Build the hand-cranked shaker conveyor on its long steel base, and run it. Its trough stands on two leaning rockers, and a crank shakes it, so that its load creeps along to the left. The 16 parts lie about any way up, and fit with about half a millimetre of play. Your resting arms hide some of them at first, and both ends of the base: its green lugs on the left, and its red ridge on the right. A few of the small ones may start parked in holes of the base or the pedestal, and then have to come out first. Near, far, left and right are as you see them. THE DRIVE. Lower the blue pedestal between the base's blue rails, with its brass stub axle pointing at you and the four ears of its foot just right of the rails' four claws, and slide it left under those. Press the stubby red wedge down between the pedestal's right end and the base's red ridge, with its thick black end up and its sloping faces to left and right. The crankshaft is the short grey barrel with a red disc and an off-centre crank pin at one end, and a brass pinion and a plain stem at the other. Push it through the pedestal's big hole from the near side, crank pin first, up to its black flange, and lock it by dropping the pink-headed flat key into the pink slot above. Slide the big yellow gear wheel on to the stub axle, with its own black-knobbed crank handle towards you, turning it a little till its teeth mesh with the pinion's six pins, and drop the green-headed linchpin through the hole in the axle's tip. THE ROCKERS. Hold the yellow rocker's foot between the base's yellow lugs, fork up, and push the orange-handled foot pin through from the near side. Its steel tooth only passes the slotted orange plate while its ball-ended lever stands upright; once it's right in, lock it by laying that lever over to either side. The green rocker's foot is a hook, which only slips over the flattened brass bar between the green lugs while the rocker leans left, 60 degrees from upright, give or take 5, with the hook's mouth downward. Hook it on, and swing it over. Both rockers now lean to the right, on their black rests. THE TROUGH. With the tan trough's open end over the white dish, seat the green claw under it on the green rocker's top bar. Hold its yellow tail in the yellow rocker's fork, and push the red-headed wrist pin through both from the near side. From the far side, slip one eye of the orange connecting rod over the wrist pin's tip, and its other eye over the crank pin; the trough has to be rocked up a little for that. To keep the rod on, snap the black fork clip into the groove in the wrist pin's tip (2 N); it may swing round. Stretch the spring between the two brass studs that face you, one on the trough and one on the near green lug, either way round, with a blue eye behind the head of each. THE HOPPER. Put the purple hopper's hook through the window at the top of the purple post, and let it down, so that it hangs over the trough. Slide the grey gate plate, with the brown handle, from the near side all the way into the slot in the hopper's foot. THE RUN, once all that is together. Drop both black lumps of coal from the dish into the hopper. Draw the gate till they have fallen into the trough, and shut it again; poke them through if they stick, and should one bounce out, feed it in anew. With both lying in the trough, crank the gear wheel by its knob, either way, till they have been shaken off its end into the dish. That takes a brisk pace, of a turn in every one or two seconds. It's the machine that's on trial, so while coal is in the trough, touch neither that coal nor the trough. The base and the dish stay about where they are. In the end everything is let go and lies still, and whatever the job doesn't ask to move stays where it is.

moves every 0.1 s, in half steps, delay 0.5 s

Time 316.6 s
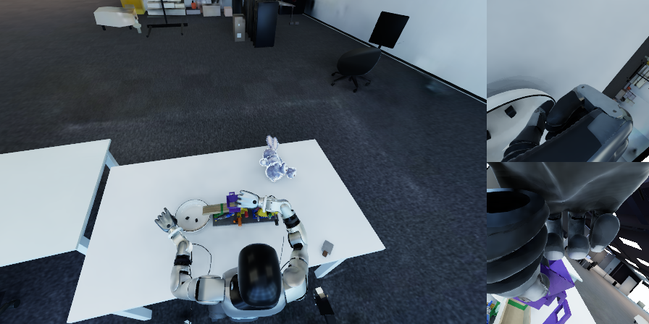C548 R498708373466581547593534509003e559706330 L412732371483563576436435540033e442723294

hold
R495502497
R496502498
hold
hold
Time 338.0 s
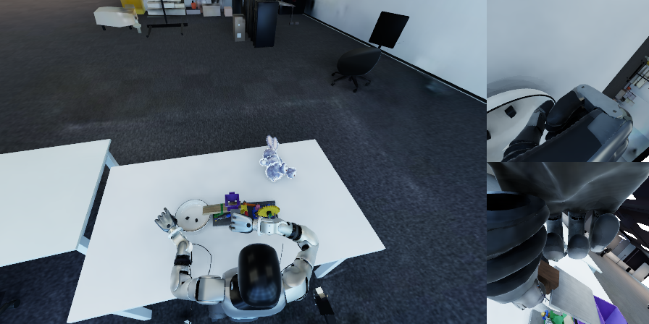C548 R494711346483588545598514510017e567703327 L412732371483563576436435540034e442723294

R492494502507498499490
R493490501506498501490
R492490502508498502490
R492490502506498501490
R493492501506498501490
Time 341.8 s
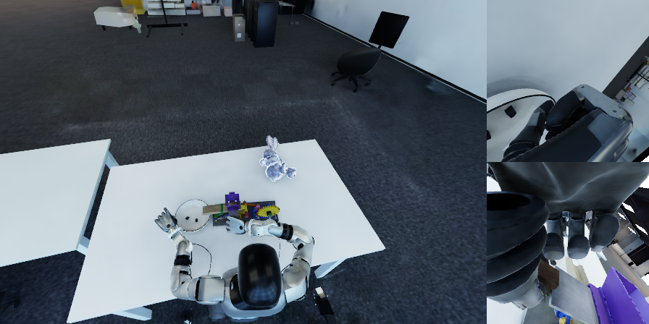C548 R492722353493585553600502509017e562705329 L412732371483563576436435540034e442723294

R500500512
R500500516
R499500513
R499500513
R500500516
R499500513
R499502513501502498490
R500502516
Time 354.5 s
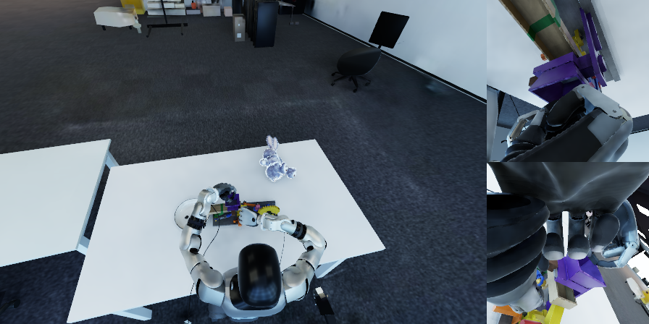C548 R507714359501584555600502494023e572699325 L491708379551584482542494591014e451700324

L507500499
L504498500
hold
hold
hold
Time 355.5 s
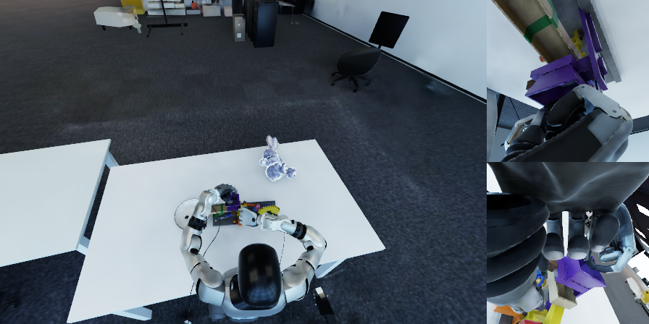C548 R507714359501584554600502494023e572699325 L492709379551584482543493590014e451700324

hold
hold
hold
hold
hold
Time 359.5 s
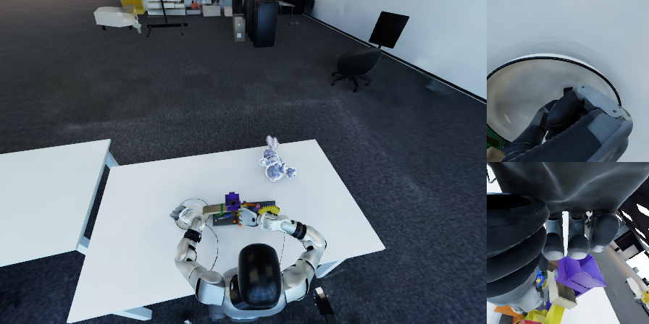C548 R507714359501584554600502494024e572699325 L429742374513597522415500552018e446711316

L503514504
L504514505
L504516505
L505520503
L504514502
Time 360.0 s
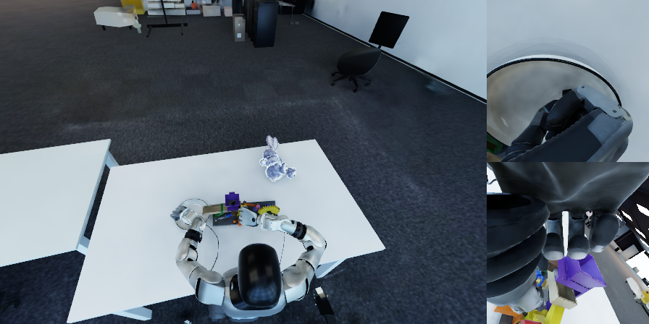C548 R507714359501584554600502494024e572699325 L429744375512597522415499552018e447711316

L504510500
L504506500
L504504500
L504504500
L504504500
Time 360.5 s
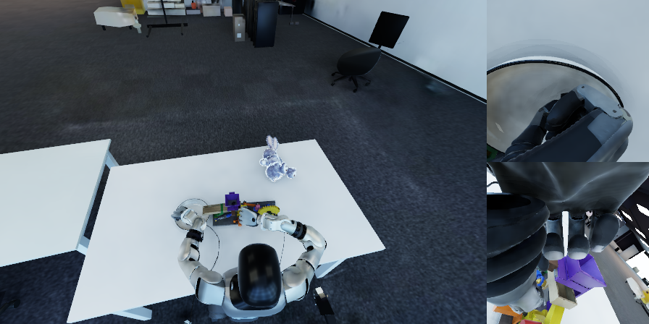C548 R507714359501584554600502494024e572699325 L429746376512597522415498552018e448713317

L504504500
hold
hold
hold
hold
L500500500500500500495
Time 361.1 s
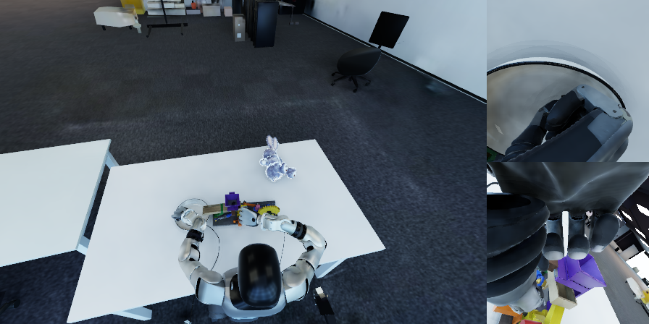C548 R507714359501584554600502494024e572699325 L429747376513597522415499552018e449713317

L500500500500498500495
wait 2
L499496502
hold
L499500502
L499504502
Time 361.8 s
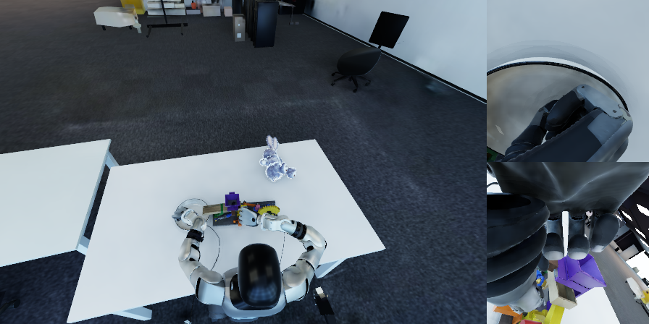C548 R507714359501584554600502494024e572699325 L430747376513597522415500552017e449713317

L500506500
L500508500
L502508501498502499485
L503506499498502499485
L501504498498502499493
L501504498498502499493
L501504498498500499493
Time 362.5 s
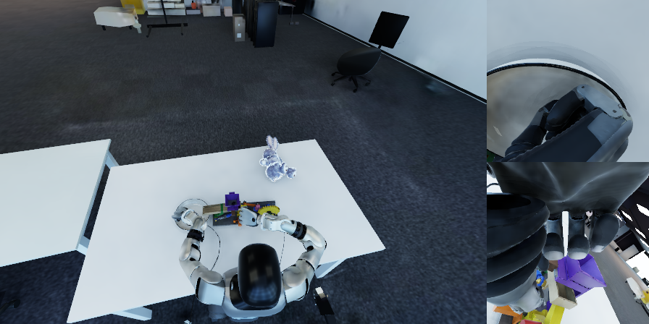C548 R507714359501584554600502494024e572699325 L429748376512597522414499551017e449713317

L501492498
L501478498
L503458499
L502440501
L499456502
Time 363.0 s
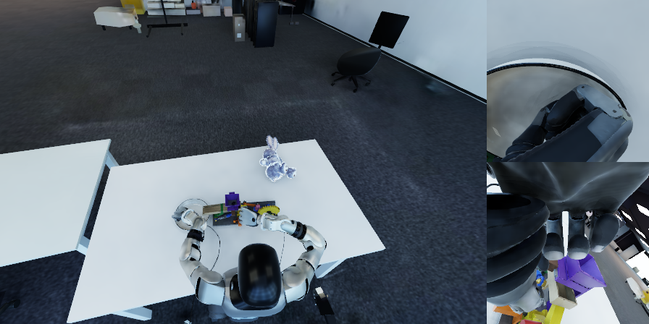C548 R507714359501584554600502494024e572699325 L429748376513597522414500552011e449712317

L502478501
L502496501
L501494503
L498494504
L498494504
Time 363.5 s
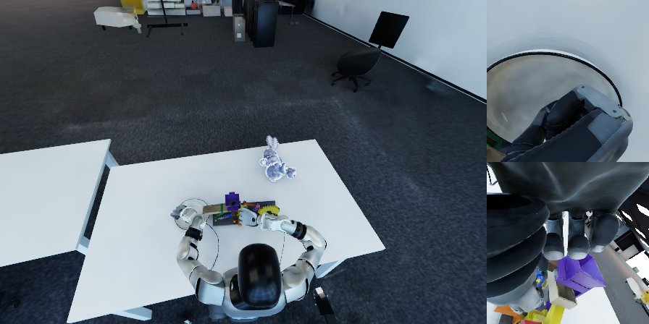C548 R507714359501584554600502494024e572699325 L429740376513597521414501551011e447710317

L499496502
hold
hold
hold
L516474509500510496493
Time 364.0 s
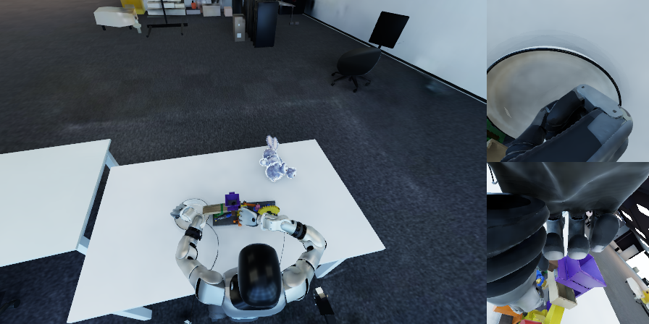C548 R507714359501584554600502494024e572699325 L430740376513597521414501552011e447709317

L530448516498518492493
L555422521493534487493
L573414520488544484493
L593414514485558482493
L606416511483566481493
L615426506484576484493
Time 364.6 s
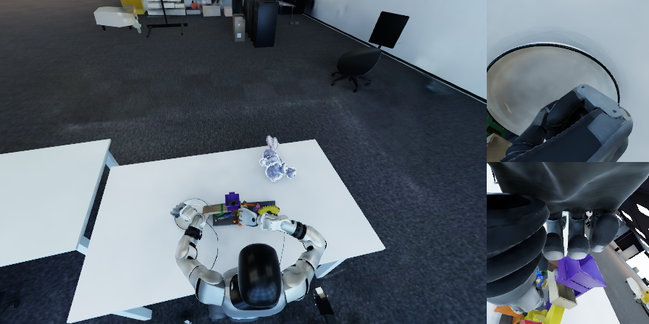C548 R507714359501584554600502494024e572699325 L432733378516596521418502557011e446705319

L620430507487582486493
L615444502494584490493
L616450500499586490493
L612462496505586491493
L611466493508586490493
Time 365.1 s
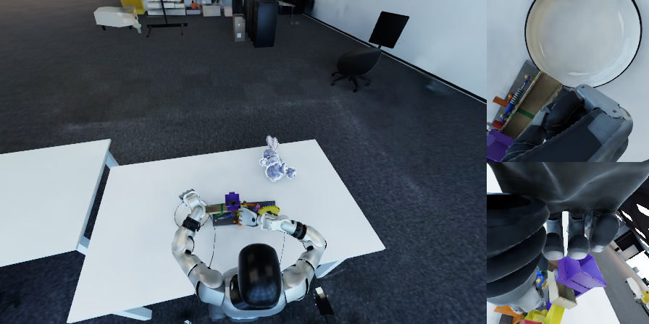C548 R507714359501584554600502494024e572699325 L451714382531595505447513584011e446694322

L601480487510582490493
L595488481512582491493
L572502478510568494493
L554512477509556496493
L531522485505532496493
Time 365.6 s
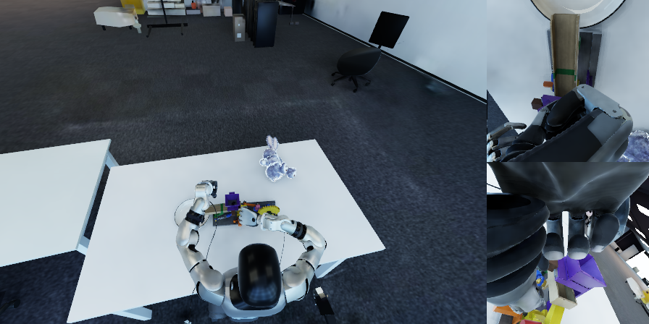C548 R507714359501584554600502494024e572699325 L474704383531594485506514599011e451689326

L518530492500516496493
L511528497500506496493
L509526496
L509514496
L506504497
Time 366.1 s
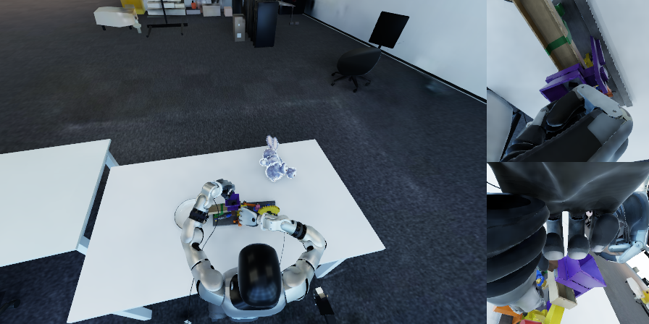C548 R507714359501584554600502494024e572699325 L488706379523595478549508587011e454691327

L505498498
L505498498
L505498498
L505498498
L504498497
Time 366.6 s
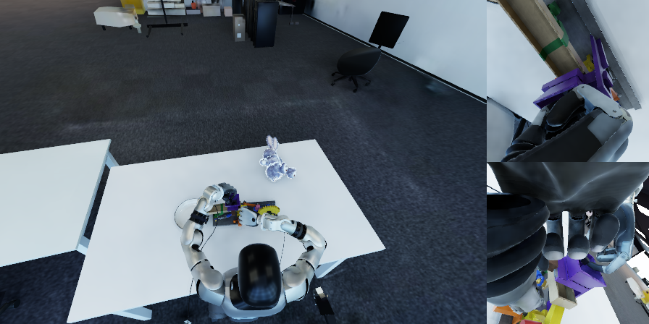C548 R507714359501584554600502494024e572699325 L489711379523595478551507586011e453694327

hold
hold
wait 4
L500500500500500500514
L500500500500500500511
L500500500500500500508
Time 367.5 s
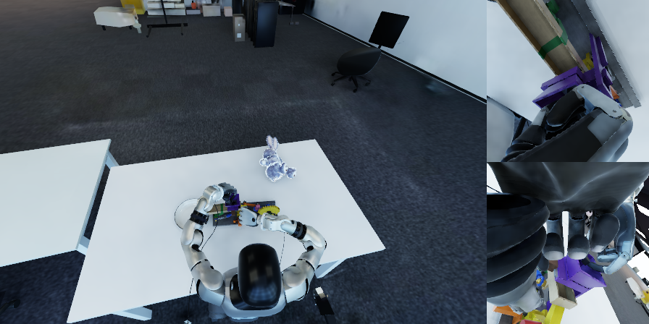C548 R507714359501584554600502494024e572699325 L489710379524594478551507586011e453694327

hold
hold
hold
hold
hold
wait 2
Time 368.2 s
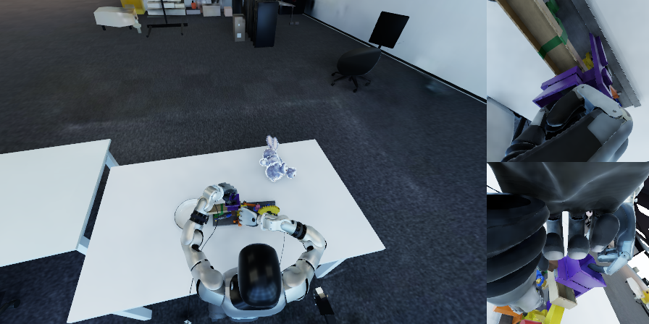C548 R507714359501584554600502494024e572699325 L489710379524594478551507586014e453693327

R486494501507496499505 L500486500
R469486503515492497505 L500472500
R448478503525488496500 L500456500
R439474503531486494500 L500450500
R445494509529488493500 L481458501499494497500
R456516514525492496500 L461468501497490496500
R469534515518496496500 L429476497497482496500
R477538513514498499500 L409478495497478496500
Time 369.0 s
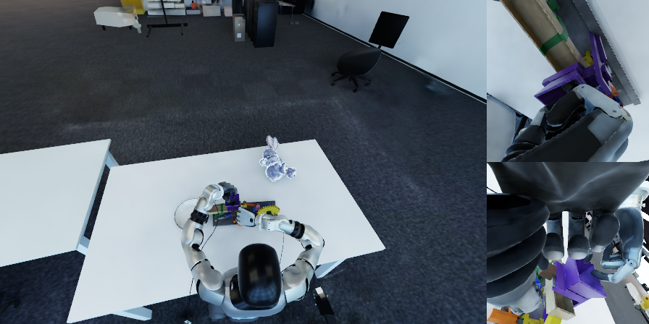C548 R502711359499580560600502500026e569700327 L489707379524594478552507585014e453692327

R489526508510498499500 L381484487497470494500
R495510504507500499500 L367490479497468494500
L356492466498466495500
L358492458499468497500
L366490449500470500500
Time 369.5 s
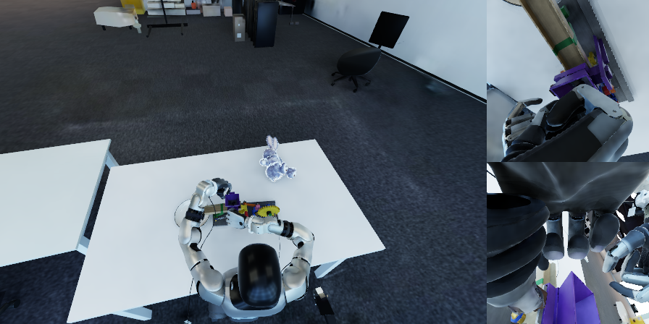C548 R492715360496570572600498507026e562702330 L476699378529594480542507591014e449688323

L373488441502470501500
L394484444503474504500
L416482449503480504500
L440484460503486504500
L450488463501486503500
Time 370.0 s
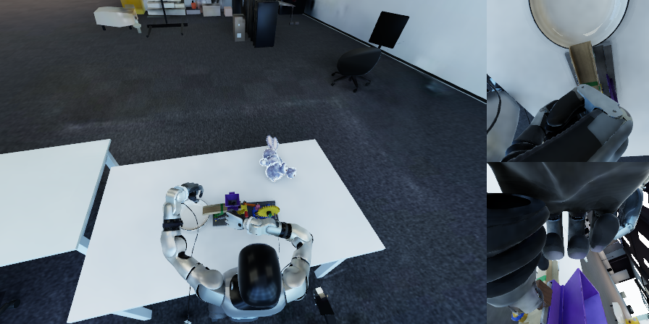C548 R492716361497568573600498506026e561703330 L445698370534593486517508598014e439686313

L470492479501492503500
L485496490
L495502497
L496504498
L496504498
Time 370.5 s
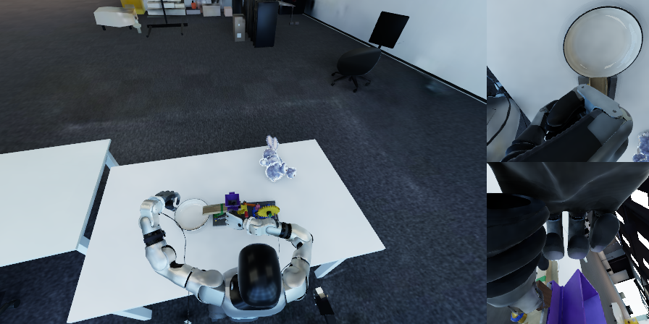C548 R492716361497568573600498507026e561703330 L430695361533594492504507600014e434684305

L496504498
L496502498
hold
hold
R500504504
R500508509
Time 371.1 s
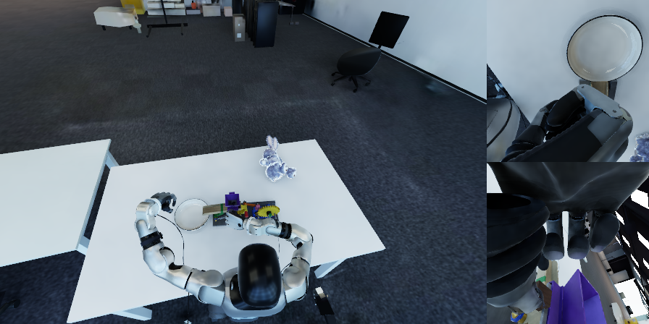C548 R492716361496568573600498507026e561703330 L428694359532594493503506600014e433684303

R498512512
R499514513501502498500
R499514513
R501514514
R501514514
R501514514
R498512515
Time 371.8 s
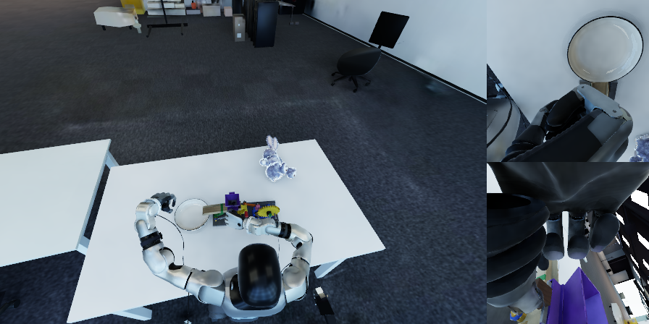C548 R491717362497567574600498507026e561704330 L428694359532594493502507600015e433684303

R500510512
R501506507
R501502503
hold
hold
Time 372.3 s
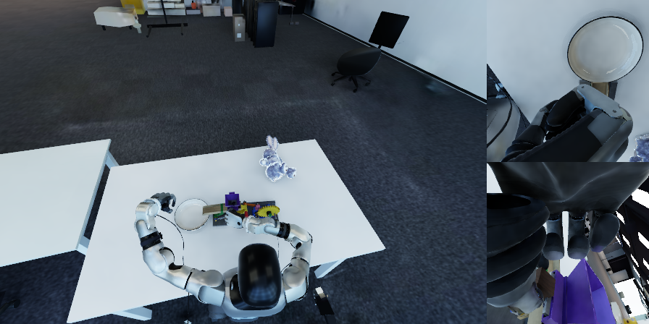C548 R491720365497567574600497506026e560705330 L428694359532594493502507600015e433684303

hold
R502502501500500500492
R502502501500500500492
hold
hold
R502500501500500500480
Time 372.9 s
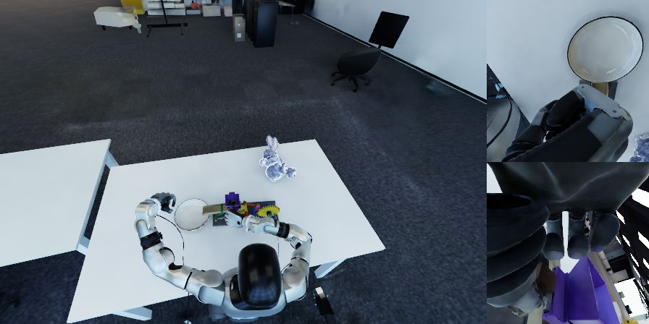C548 R491721365497567574600497506026e560705330 L428694359532594493502507600015e433684303

R502500501500500500480
R500500500500500500486
R500500500500500500486
R500500500500500500486
hold
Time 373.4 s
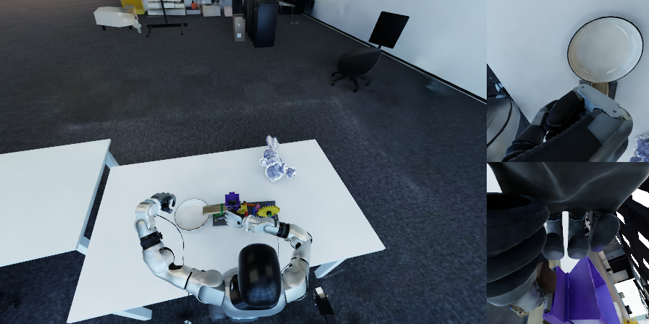C548 R491721365497567574600497507017e560705330 L428694359532594493502507600015e433684303

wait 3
R501502498
R500502496
R501502489
R502502483
R502502485
R500500484
R500500484498498499490
R502500485
R502500485
